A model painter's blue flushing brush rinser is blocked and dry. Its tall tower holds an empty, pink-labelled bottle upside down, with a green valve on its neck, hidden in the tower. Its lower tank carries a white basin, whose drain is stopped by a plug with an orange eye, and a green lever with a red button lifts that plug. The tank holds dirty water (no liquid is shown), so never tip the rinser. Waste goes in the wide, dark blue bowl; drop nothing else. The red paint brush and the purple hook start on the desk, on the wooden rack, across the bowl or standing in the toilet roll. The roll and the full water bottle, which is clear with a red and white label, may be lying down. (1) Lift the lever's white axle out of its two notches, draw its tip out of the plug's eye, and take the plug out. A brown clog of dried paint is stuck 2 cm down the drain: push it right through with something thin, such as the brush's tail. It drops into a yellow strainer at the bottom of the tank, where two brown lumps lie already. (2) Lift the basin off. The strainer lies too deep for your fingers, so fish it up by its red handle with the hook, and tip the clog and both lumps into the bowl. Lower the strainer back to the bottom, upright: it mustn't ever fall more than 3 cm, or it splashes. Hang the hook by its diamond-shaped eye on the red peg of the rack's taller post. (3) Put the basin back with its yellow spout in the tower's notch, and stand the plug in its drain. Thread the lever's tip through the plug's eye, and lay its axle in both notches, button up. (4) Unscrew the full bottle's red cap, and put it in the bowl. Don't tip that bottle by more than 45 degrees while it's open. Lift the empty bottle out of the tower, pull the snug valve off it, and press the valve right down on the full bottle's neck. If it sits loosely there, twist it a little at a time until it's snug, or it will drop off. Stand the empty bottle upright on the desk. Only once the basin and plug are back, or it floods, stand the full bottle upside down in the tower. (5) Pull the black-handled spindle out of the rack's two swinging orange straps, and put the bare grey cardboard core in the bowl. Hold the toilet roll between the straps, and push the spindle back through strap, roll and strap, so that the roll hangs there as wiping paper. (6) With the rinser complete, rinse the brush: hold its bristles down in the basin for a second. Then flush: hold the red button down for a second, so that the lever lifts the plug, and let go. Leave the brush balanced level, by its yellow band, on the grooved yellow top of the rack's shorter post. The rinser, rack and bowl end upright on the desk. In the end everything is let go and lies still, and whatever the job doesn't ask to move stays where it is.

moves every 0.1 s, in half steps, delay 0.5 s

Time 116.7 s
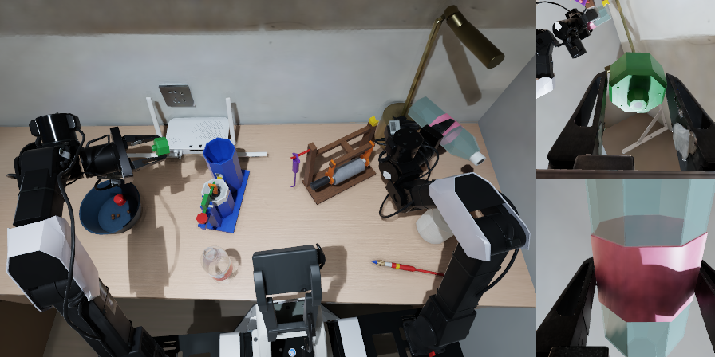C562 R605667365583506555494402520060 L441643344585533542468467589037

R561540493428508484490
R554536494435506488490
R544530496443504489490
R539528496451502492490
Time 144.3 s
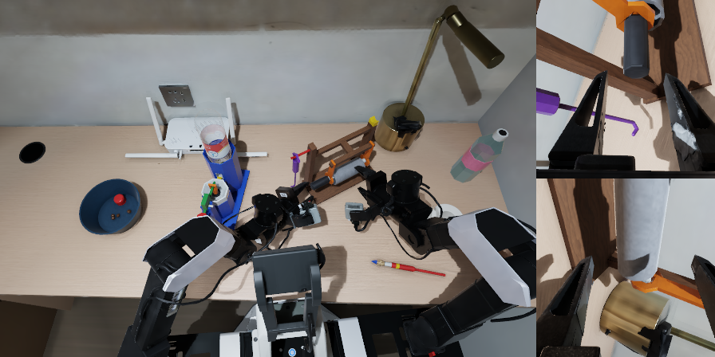C562 R552694350461550577476414545066 L521695342566529570531574440036

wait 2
R490510517 L512504512498500499500
R482518529 L523508522496500498500
R483518527 L521512521
R485514522 L518516517494500499500
R487510523 L516516514
R489510519 L514512513
R491508515 L511512510
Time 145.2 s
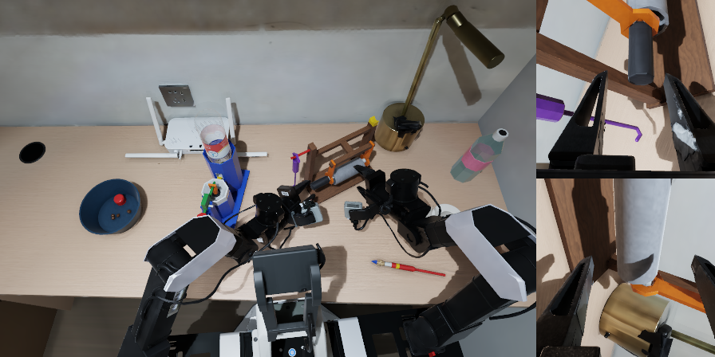C562 R551695352460550577476414544066 L523694343566527570532574441036

R492506512502502501500 L509512509496500500500
R492506512 L507510508
R492508512 L507510508
R491506514 L509510509496500498500
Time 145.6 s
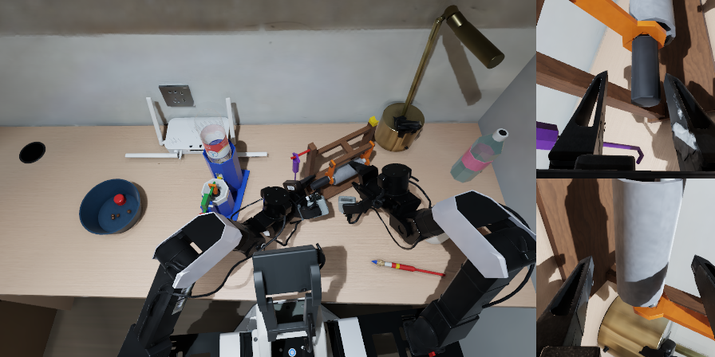C562 R549698356461551577476414545066 L526695347566528570533573440036

R493504510 L508510506
R496502505 L503508503
L500506500
R499498502499502502463 L500504500497502501464
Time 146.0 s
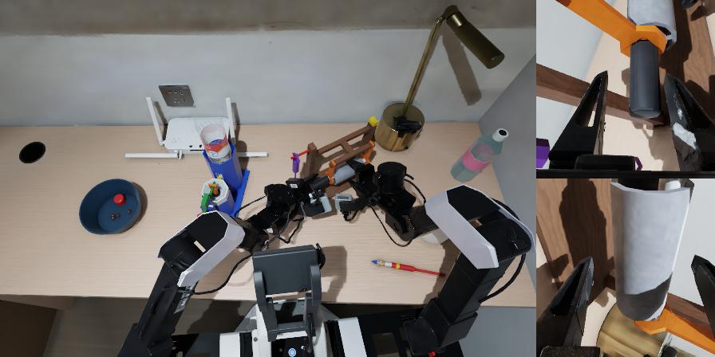C562 R547700359461550577476414544066 L528696348566529570533572439036

R500498500499502502463 L500504500497502501464
R498498499500500500477 L500500500498500499479
R498500499500500500488 L500498500498500499480
R500500500500500500489 L500500500500500500481
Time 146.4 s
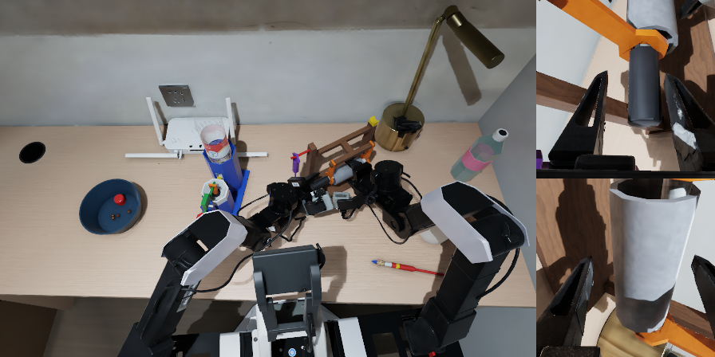C562 R547701360461550577476414544066 L529697350566529570534572439036

R500500500500500500489 L499498502500500500481
hold
hold
hold
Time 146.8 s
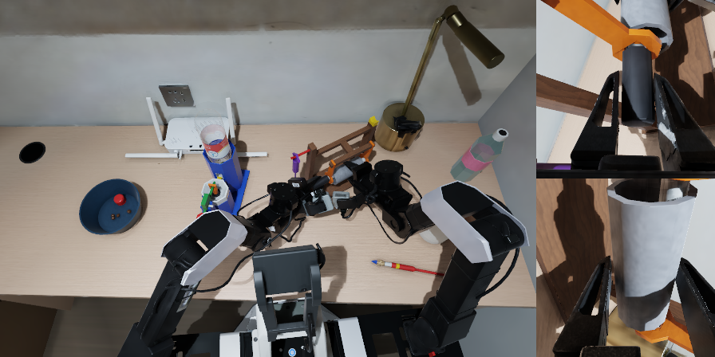C562 R546701360461550577477413544040 L529698349566530569533571438020

hold
L489498495
L476496491
L459498483
L450498479
L445498477
L441496475
L439496474
L439496474
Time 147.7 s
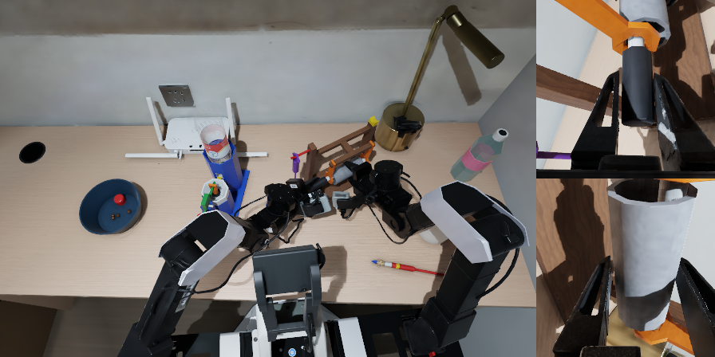C562 R546701360461550577477413544040 L527698348566530568533570437020

L439496474
L438496471
L438496471
L439498474
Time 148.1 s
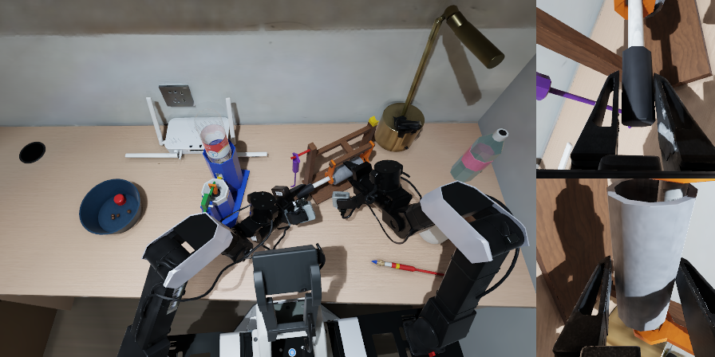C562 R546700360461550577477413544040 L517698343567530568533570437020

L446496484
L453496492
R509492486 L471492500
R515484472 L486494502
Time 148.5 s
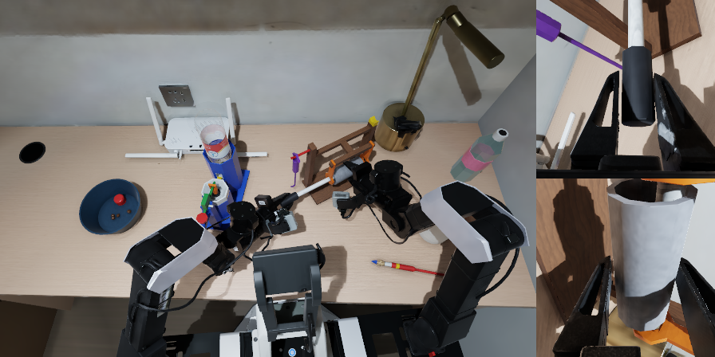C562 R546700360461550577477413544040 L507698337567531568532570436020

R518478466 L502496501
R515476467 L509498500
R513480462498500499490 L513500500
R510482459496502498490 L514502498
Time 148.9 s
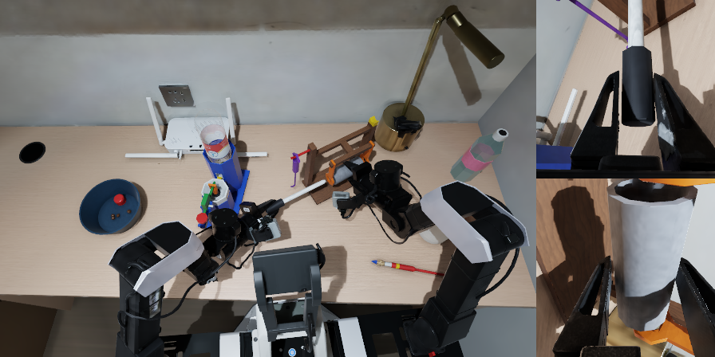C562 R546701360461550577477413544040 L498698333566532568532570436020

R496486452490502498490 L511504496
R481492445486502496490 L505504498
R467494443485500495490
R464496446485498495490
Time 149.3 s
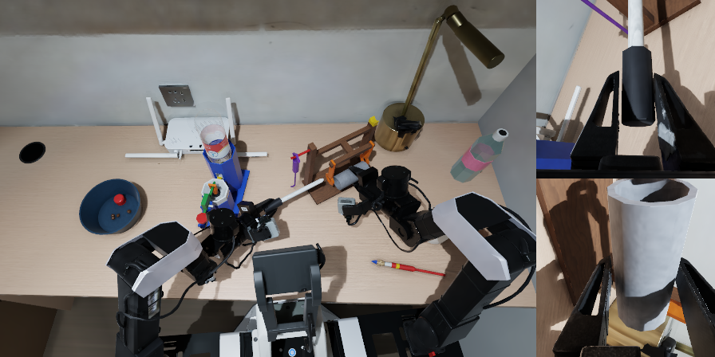C562 R549697354461551577476414545040 L498697334566531569533570437020

R466496455489496495490
R476496471495496497490
R481496476495496497490
R484498477495498497490
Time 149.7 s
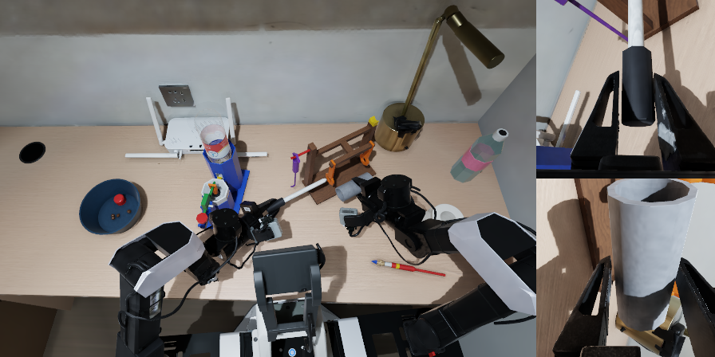C562 R549697344466559573475419553040 L499697334566531568533571437020

R482496481496496498490
R487496485
R489496486498498499490
R492496490
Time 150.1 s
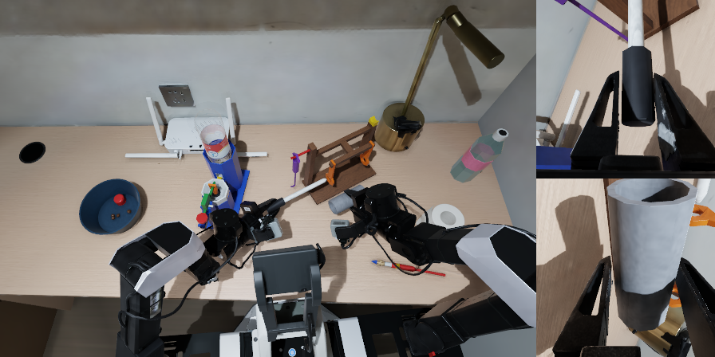C562 R544697336467566568472425559040 L499698334566531569533571437020

R492496490498498499490
R490496489496498498490
R490496489
R494496495
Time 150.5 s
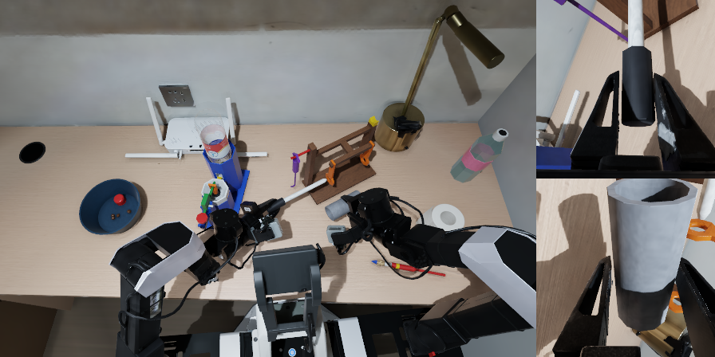C562 R542698332468569565469427561040 L499698334566531569532571437020

R496496498
hold
hold
R493502497487516514490 L503496499
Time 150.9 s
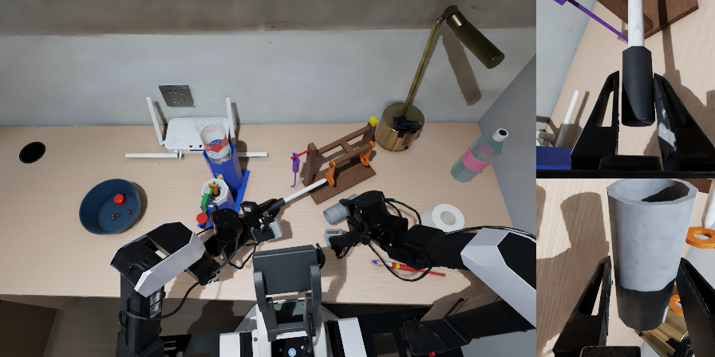C562 R540698330468571563468429563040 L499698334566531569532571437020

R487506494473532525490 L507494499
R480508495465542532490 L507494499
R478510494461550537490 L503496499
R477510494459556536490 L505498503
R477510492457560535490 L509500504
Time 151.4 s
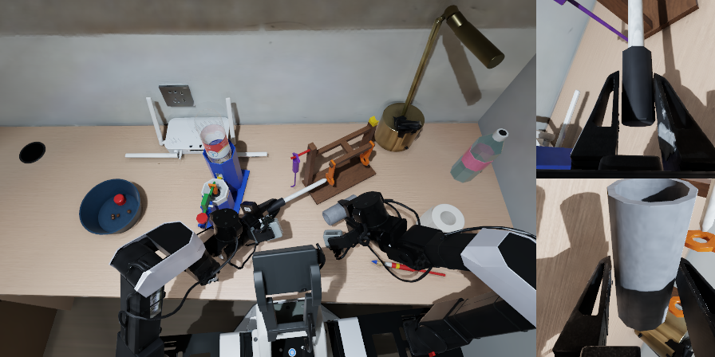C562 R540698329468571563471430565040 L499698334566531569533571437020

R475510493456564533490 L511500505
R477510494458566529490 L512504503
R475510493459566527490 L507502508
R476512491460568525490 L501502512
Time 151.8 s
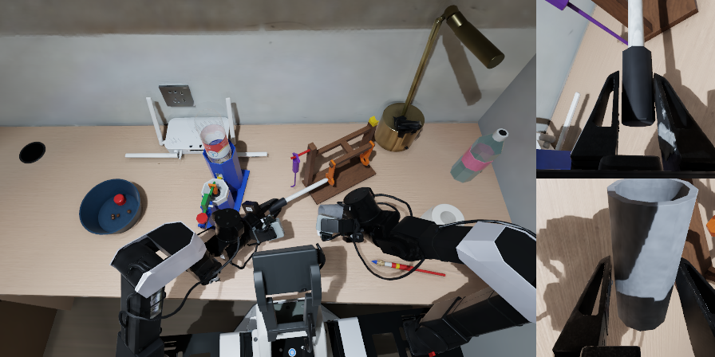C562 R537699328470578554514447584040 L500697334566531569532571437020

R476510491461570522490 L498500510
R477510492463572518490 L497500505
R477510494465574514490
R476510491465574513490
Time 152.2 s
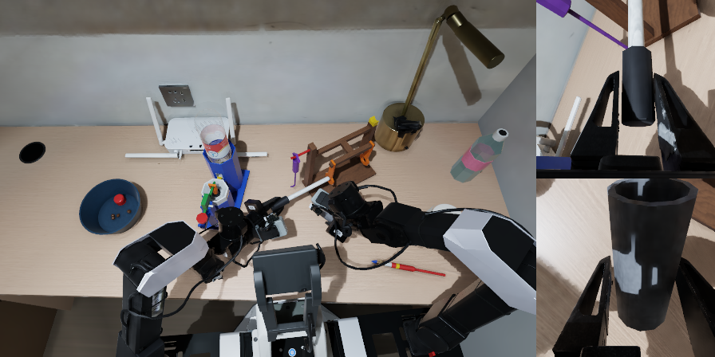C562 R533701326475587543565483574040 L502697335566530569533571438020

R476512491467574509490
R477510492470576508490
R477510492471578504490
R477510492472578503490
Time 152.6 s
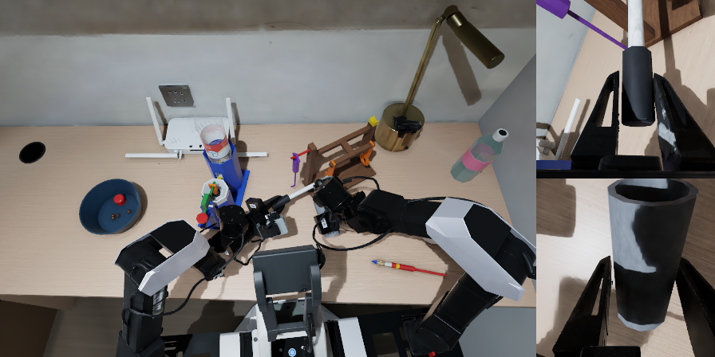C562 R530703324480593530595511528040 L503697336566531569532571437020

R477512492476578500490
R479512493479576497490
R479510493484566497490
R483508494486560496490
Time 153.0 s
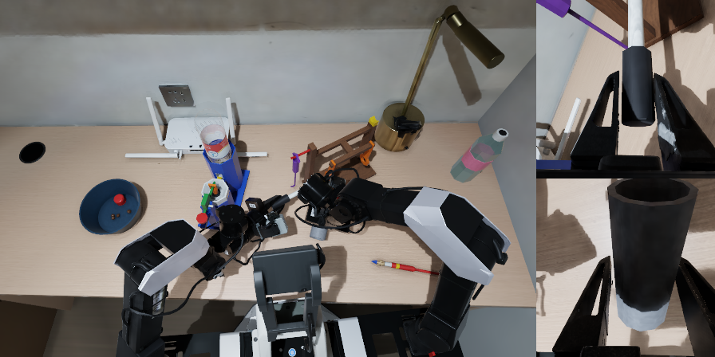C562 R526705322488598518592518466040 L502697336566531569532571437020

R487506494489552495490
R487506494489544495490
R493524497493524497490
R497540501498508499490
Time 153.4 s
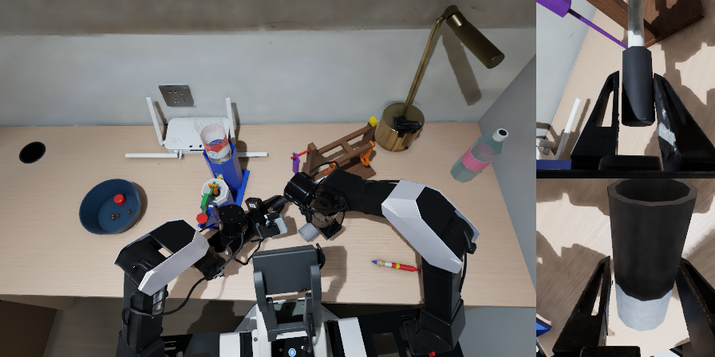C562 R523707321495600507557509418040 L502697336566531569532571437020

R501544498
R501538498
R501522498
R500510500
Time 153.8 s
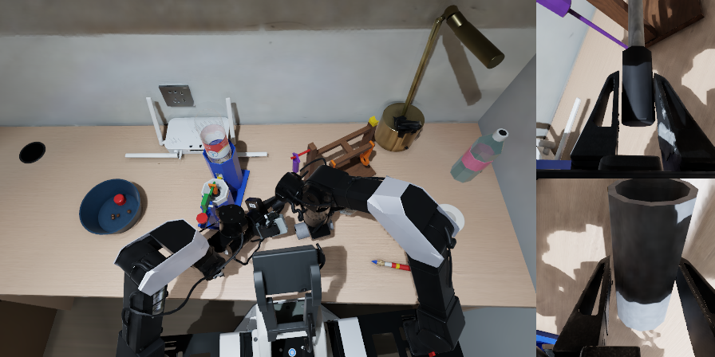C562 R521709320500600501524501403040 L502697336566531569533571437020

R500506500498500499518
R500506500498500499519
R500504500498500499513
hold
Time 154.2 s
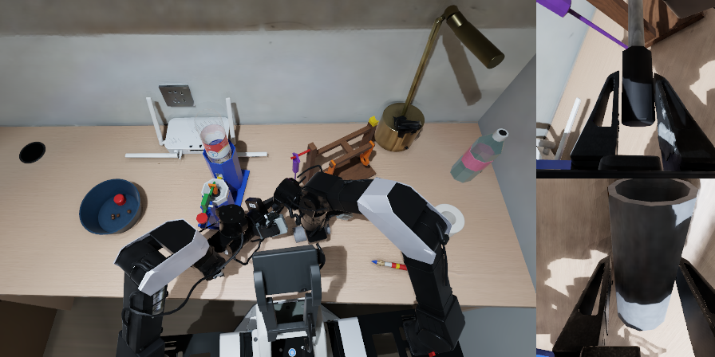C562 R520715319500600501523501403040 L502697336566531569533571437020

hold
hold
hold
hold
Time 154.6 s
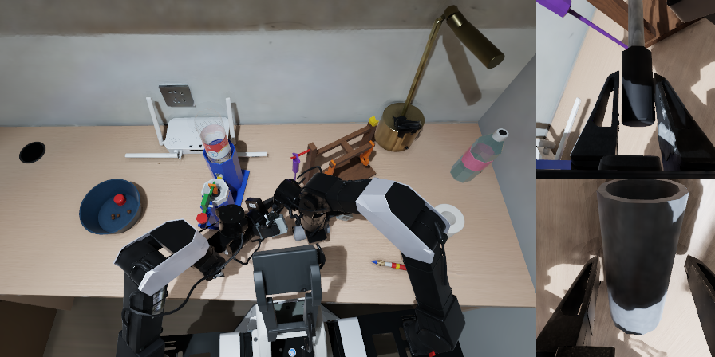C562 R520716319500600501523501403057 L502697336566531569533571437020

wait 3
R498470499
R496440498501500503500
R512436503504506500505
R532442506505514494505
R574474501506514474514
R602498499508512460512
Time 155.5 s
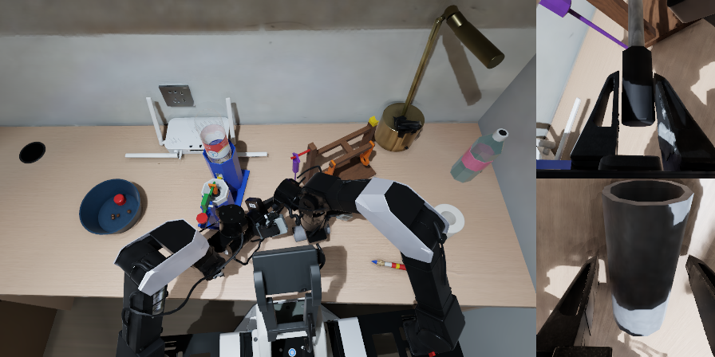C562 R520715319501600500523499403058 L502697336566531569533571437020

R628508491507502446520
R636506488507490442514
R628500485509486438519
R618498482511484439513
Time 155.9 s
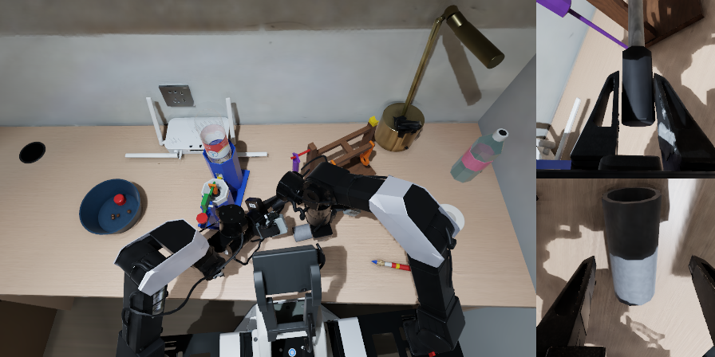C562 R525706320506600501517500402065 L502697336566531569533571437020

R609496478514482441509
R606492476516482441500
R597488477515482448500
R589488480513484453500
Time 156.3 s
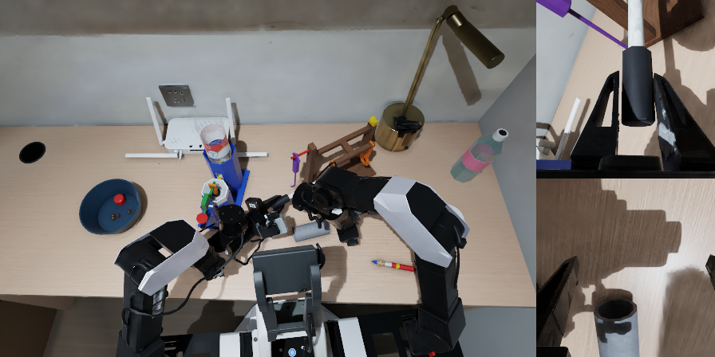C562 R550706319543590509518501402089 L502697336566531569533571437020

R576488483510484460500
R568490483507486466500
R550492488505490476500
R533496491501492483500
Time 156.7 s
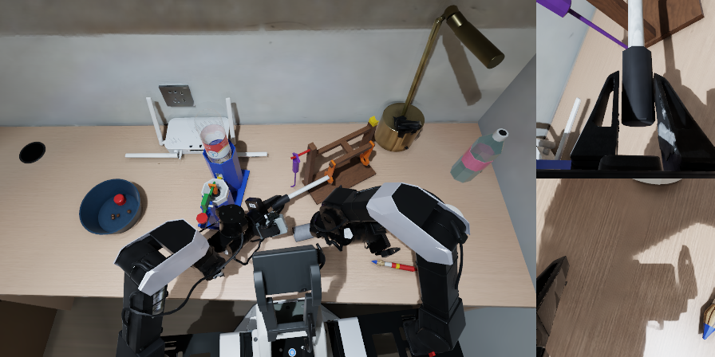C562 R572705317574563525530503405101 L502697336566531569533571437020

R515498496502496492500
R505500498
hold
hold
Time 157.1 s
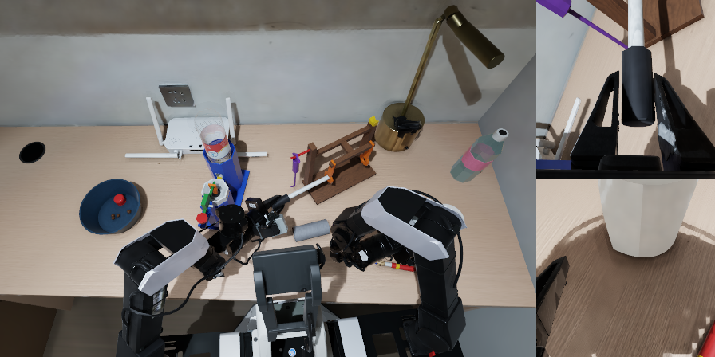C562 R586702314583540538541501409101 L502697336566531569533571437020

hold
R518506508
R536514517
R545514517
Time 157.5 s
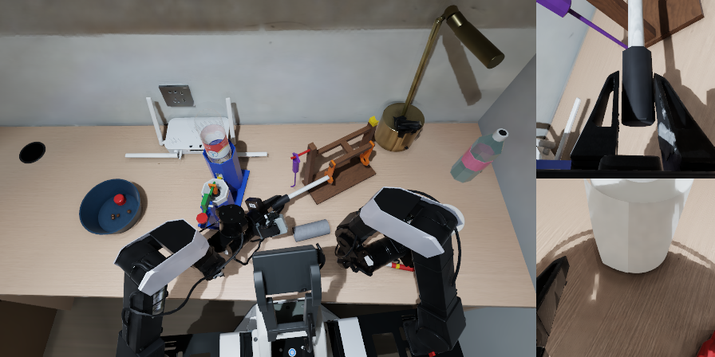C562 R589702313585535540543499410101 L502697336566531569533571437020

R544512514505502504500
R540510514505502503500
R535506510507504503500
R522504504
R518502504
R517504506
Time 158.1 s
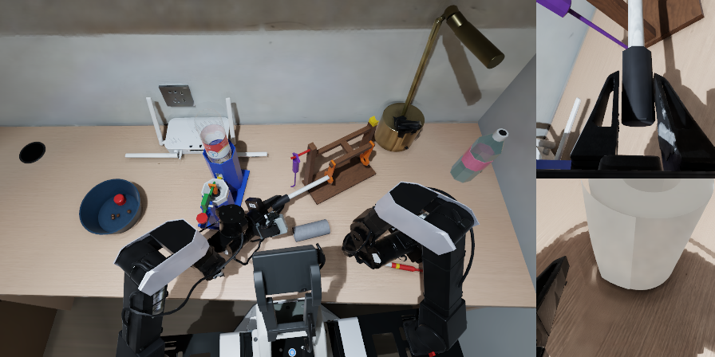C562 R595705317584535541545497411101 L502697336566531569533571437020

R517504506
R513500501
R510502502
R512502503
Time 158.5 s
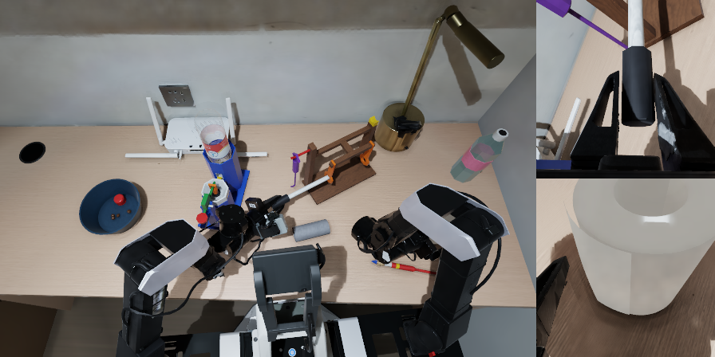C562 R600706319584535541544499410101 L502697336566531569533571437020

R514504504
R512504503
R506502501
hold
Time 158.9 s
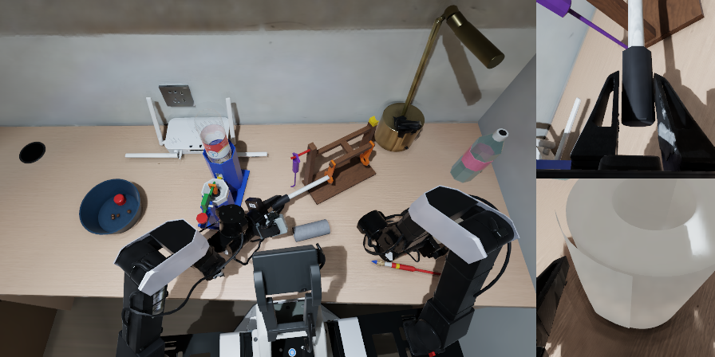C562 R603707320584535541544499410101 L502697336566531569533571437020

R500500500499498502460
R500500500499498502460
R501498498500500500474
R500498500500500500491
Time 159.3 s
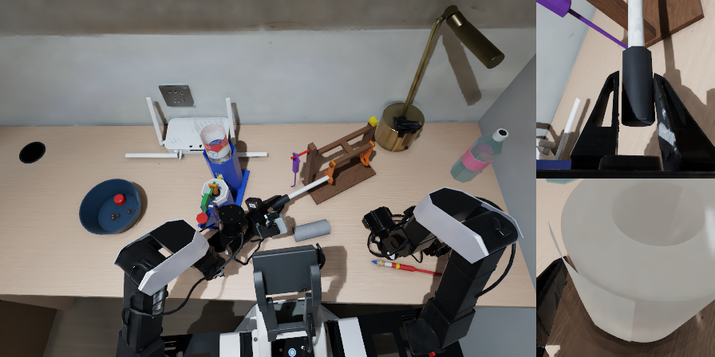C562 R605708321585534541543500410101 L502697336566531569533571437020

R500500500500500500492
R500500500500500500492
R500500500500500500492
hold
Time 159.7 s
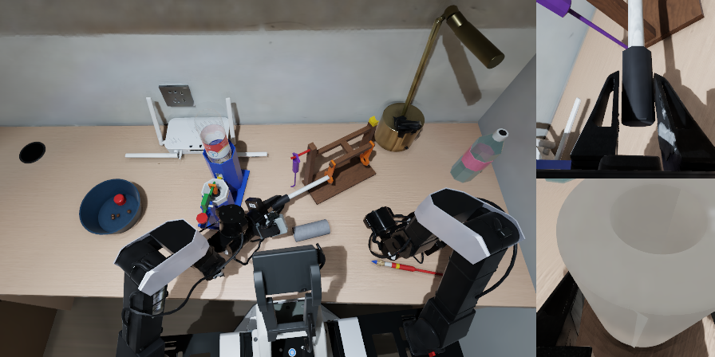C562 R605708321584535541544499410070 L502697336566531569533571437020

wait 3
R499480502
R497462503
R488462512514498517490
R482472516523498531490
R472482518534496546490
R464490521537492559490
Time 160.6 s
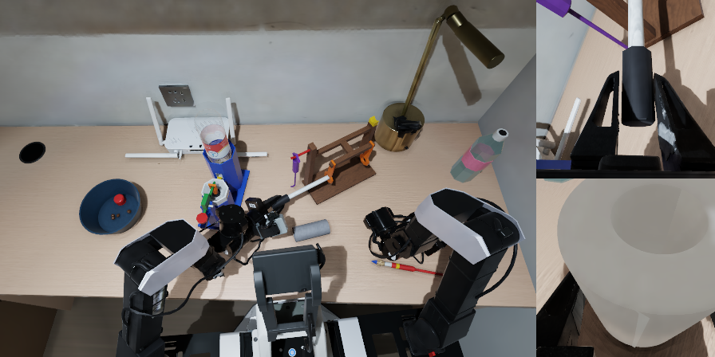C562 R606708321584535540544498410070 L502697336566531569533571437020

R455488525539486564490
R450488527539482564490
R444486529535478563490
R444488527530474558490
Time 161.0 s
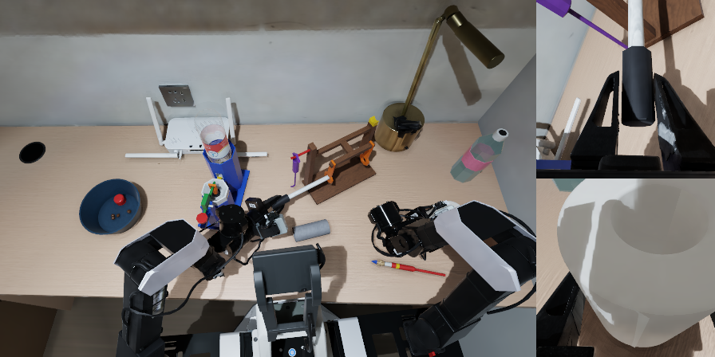C562 R603702322578544544543513411070 L502697336566531569533571437020

R441488528526470554490
R439492527521468550490
R436490528518464546490
R436490528517462543490
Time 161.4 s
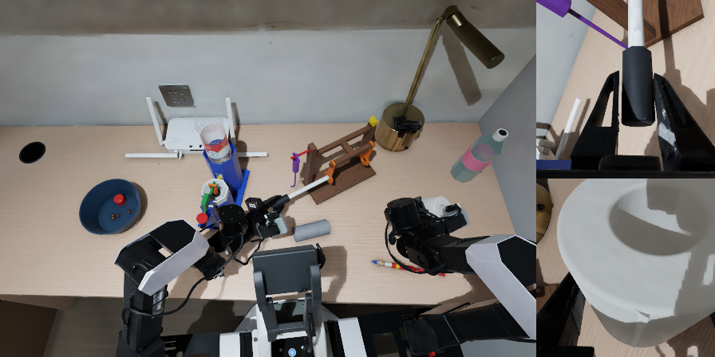C562 R592701328546560565537554424070 L502697336566531569533571437020

R437494526515458538490
R438494524513456533490
R444496525513456528490
R449494525514456526490
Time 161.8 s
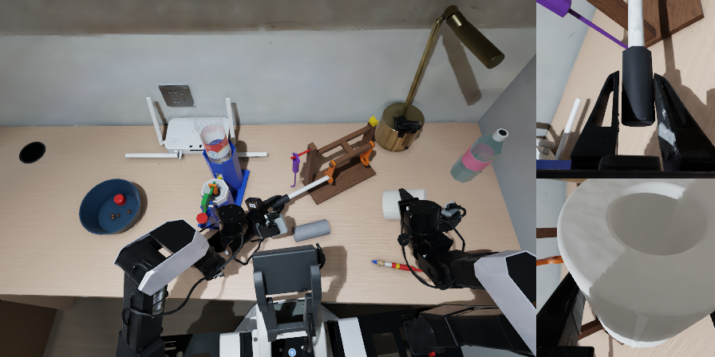C562 R578699334503558582525579444070 L502697336566531569533571437020

R459498523512462521490
R465498519512466517490
R471498520512472512490
R477500520511476510490
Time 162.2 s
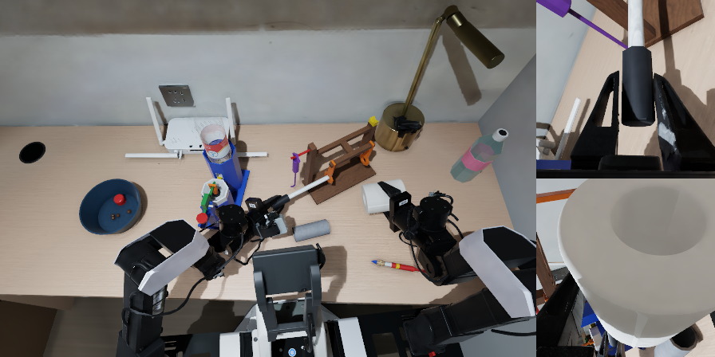C562 R563696339461543581517590461069 L502697336566531569533571437020

R484506521505486504490
R487510523
R491504514
R495502506
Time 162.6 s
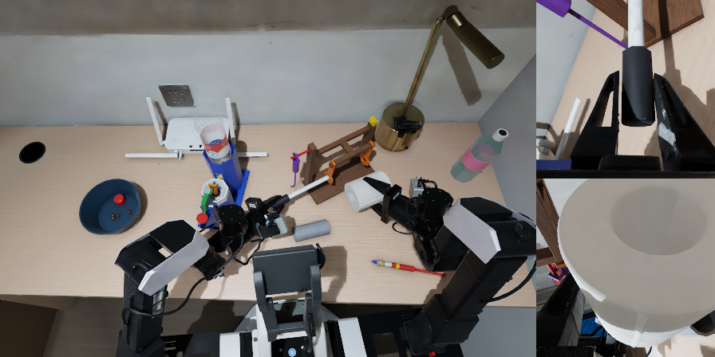C562 R554694342434528570512596473069 L502697336566531569533571437020

hold
hold
hold
R490504511
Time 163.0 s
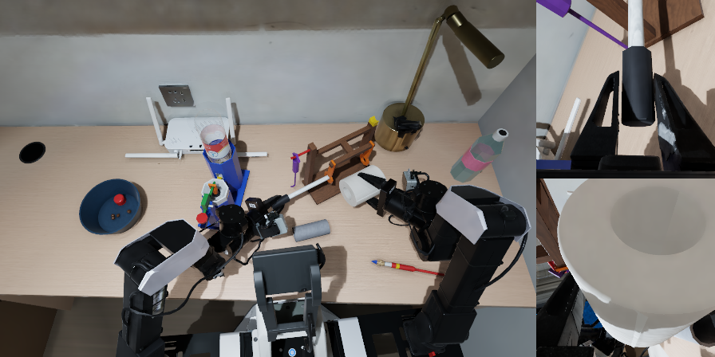C562 R551695346428524565511597477069 L502697336566531569533571437020

R484506521500502500490
R478508527
R478510529
R480510533
R483510532
R488506521
